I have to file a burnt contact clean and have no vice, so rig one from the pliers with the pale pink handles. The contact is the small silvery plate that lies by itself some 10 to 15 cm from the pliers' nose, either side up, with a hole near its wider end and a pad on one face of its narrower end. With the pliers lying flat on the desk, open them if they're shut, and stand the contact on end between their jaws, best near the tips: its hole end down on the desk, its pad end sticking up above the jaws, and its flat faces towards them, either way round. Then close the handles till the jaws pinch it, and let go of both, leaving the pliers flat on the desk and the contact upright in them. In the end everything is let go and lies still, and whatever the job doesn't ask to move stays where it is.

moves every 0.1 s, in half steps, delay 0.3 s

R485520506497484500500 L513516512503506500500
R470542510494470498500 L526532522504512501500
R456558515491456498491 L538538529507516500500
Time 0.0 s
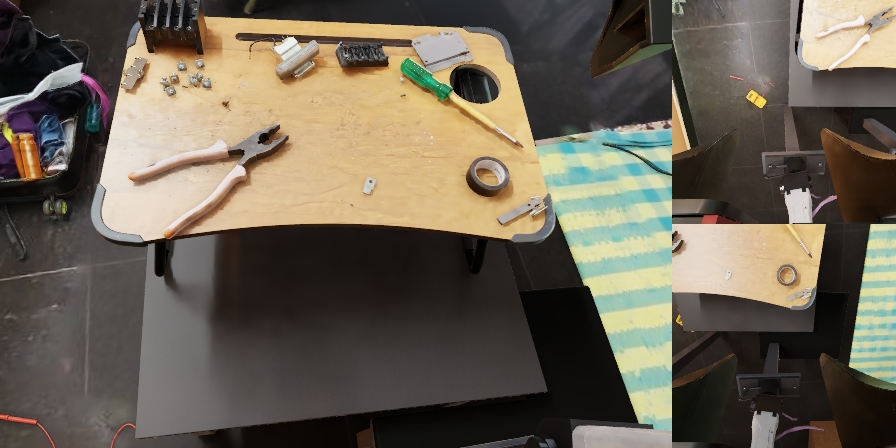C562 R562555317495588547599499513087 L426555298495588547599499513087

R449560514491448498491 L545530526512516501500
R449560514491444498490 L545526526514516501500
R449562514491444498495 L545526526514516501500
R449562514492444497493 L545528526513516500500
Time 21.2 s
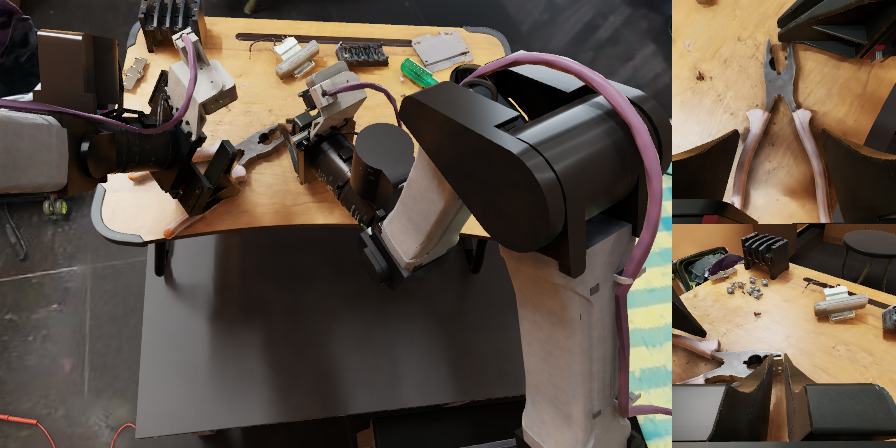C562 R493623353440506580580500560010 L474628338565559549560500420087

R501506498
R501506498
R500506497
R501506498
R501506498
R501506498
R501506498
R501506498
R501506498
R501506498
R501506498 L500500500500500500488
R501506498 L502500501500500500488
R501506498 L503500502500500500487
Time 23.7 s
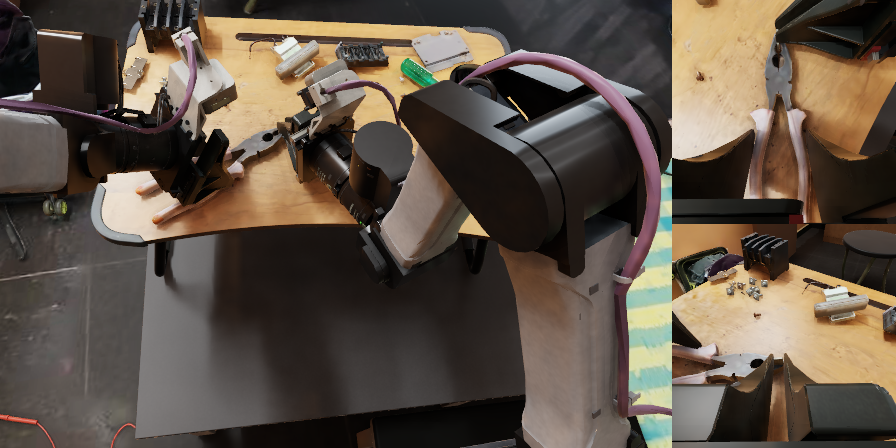C562 R493623353440506580580500560010 L474628338565558549560500420054

L499502504
L499502504
L499502504
L499502504
L499502504
L499500504
L502500504
L502500504
L502500504
L499500504
L499500504
L499500504
L502500504
L502502504
L502500504
L499500504
L499500504
L501500506
L502500504
L501500506
L499500504
L499500504
L502500504
L502500504
L502500504
R500502500500500500517 L499500504
R501502498500500500517 L499500504
R501502498500500500514 L499500504
R498494499 L502500504
R498494499 L502500504
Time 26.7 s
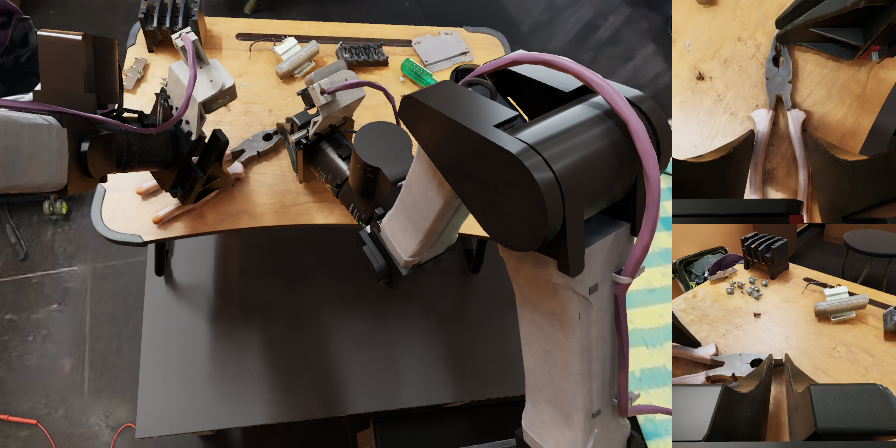C562 R493624353440507580580501560018 L474628338565558549560500420054

R498494499 L502500504
R498492499 L499500504500500500514
R498490499 L499500504
R500482497 L499500504502500501518
R501474496 L500496507502500501507
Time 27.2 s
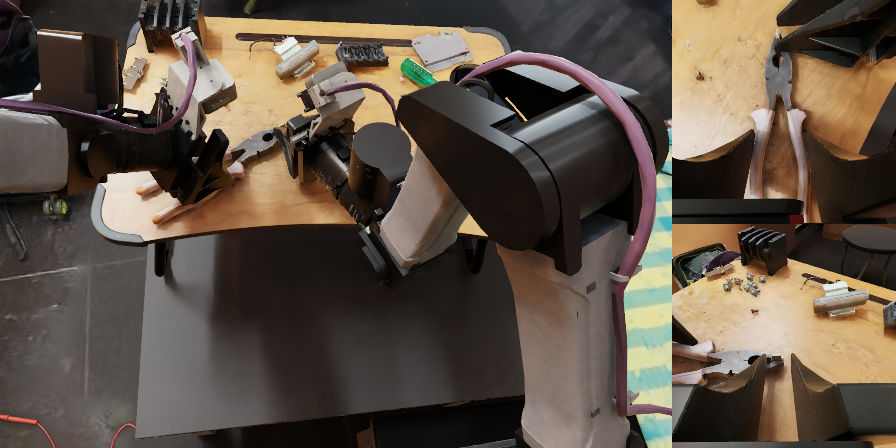C562 R493624353441507580580501559025 L474628338565559549560500420054

R504458491 L500490507502500501508
R508440486 L500484507503498500505
R512426481506498502500 L498468509
R513410482509498504500 L498452509
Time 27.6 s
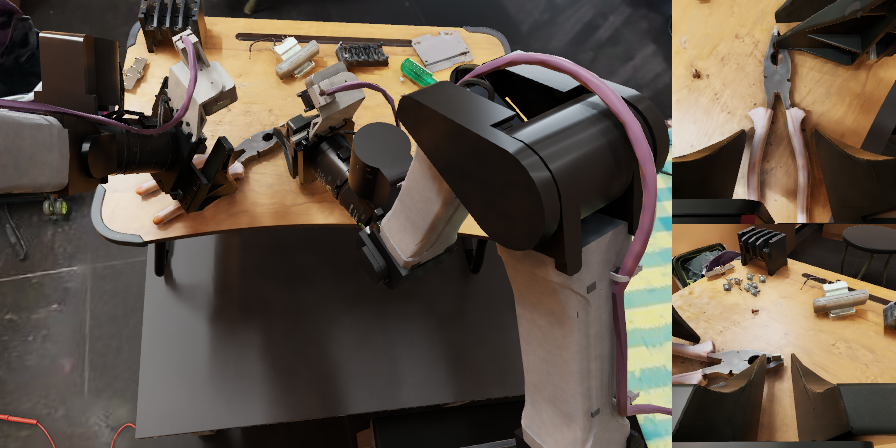C562 R493624353441508580580501559025 L474629337565559548560499420073

R510398487514498508500 L498434509
R507392490516498509500 L499418514509498502500
R507406490514498508500 L499412522514498501500
R509414492514498508500 L498414526517498500500
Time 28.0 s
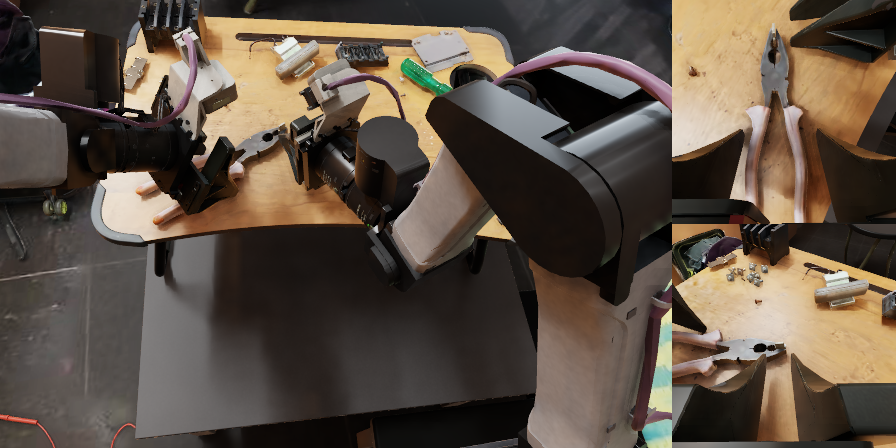C562 R495622349441514579580502560025 L474628336565561546560495420077

R507428498514500508500 L497436520514498501500
R504440501514500508500 L497452518512498501500
R506448502512500507500 L498458516512498501500
R506448502512500507500 L498460516512498501500
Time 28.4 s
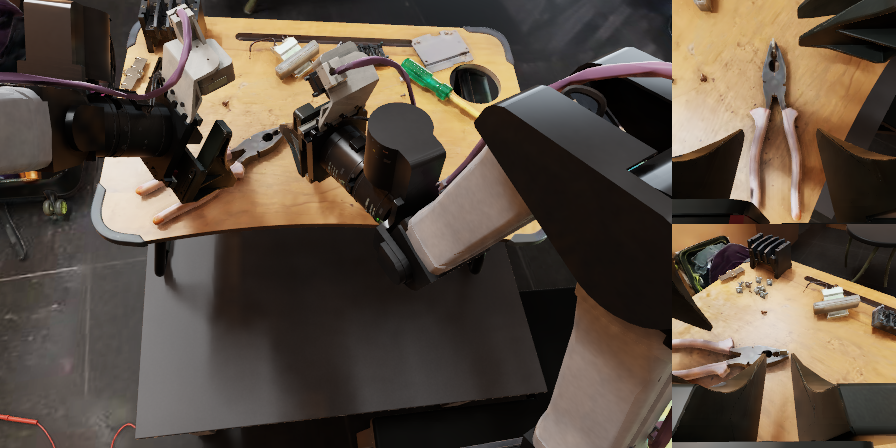C562 R496615347440513579579502561025 L474622336565561546560496420077

R506448502512500507500 L498458516512498501500
R505448504512500507500 L497458518513498500500
R505448504512502507500 L497458518514498501500
R506448505512502507500 L500458517514498501500
R506448505512502507500 L500460517512498501500
R505448504512502507500 L498460516512498501500
R505446504512502507500 L497458518514498501500
R506446505512502507500 L497458518514498501500
R506446505514502508500 L497460518513498500500
R505444504514502508500 L498460516512498501500
R505444504514502508500 L500460517512498501500
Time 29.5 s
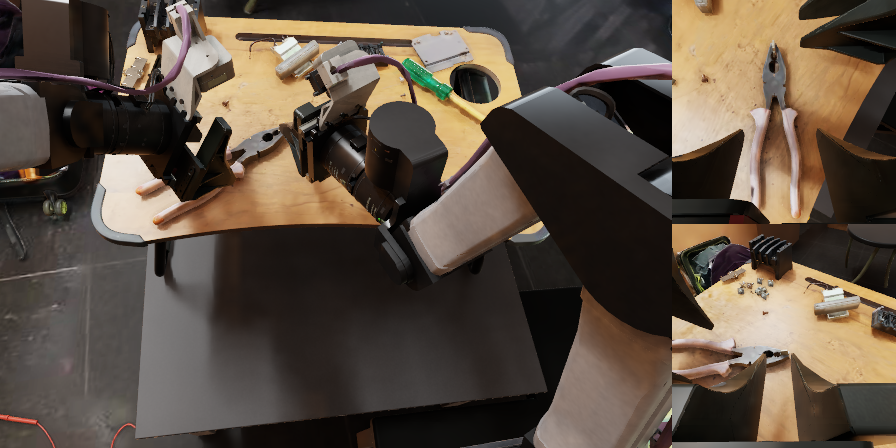C562 R496614347439513578579502561025 L474621336565561545560495420077

R506444505514502508500 L500458517514498501500
R506444505514502508500 L497460518514498501500
R505444504514502508500 L498460516512498501500
R505444504514502508500 L498460516512498501500
R506444505514502508500 L497460518514498501500
R506444505514502508500 L498460516513498500500
R506444505514502508500 L498460516512498501500
R506444505514502508500 L498460516512498501500
R506444505514502508500 L498460516513498500500
R504450505512502507500 L498460516514498501500
R504468505508500503500 L498460516512498501500
R503488502 L498460516512498501500
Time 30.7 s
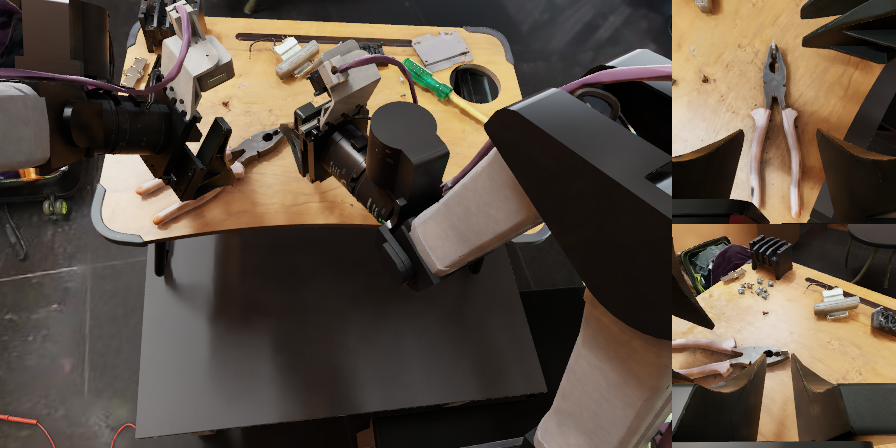C562 R496613347439512579579501561025 L474621336565561545560495420077

R503494502 L497460518514498501500
R502494501 L498460516513498500500
R500494500 L498460516512498501500
R500494500 L498460516512498501500
